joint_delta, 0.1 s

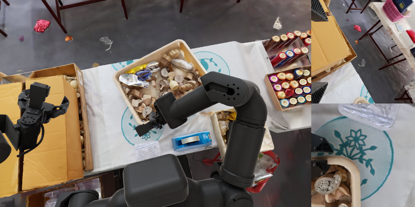R joints 60 -161 -43 -128 -73 34 0, 328 -26 90, 11 22 -97, 92 35 18, 15. L joints 38 94 73 -127 128 73 50, 443 347 406, 74 6 -67, -29 -87 -40, 107. Camera 142 -19 1119, 26 -4 -96, -16 -99 0

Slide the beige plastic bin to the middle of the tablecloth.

R524494467513468515484485 L500500500500500500500501
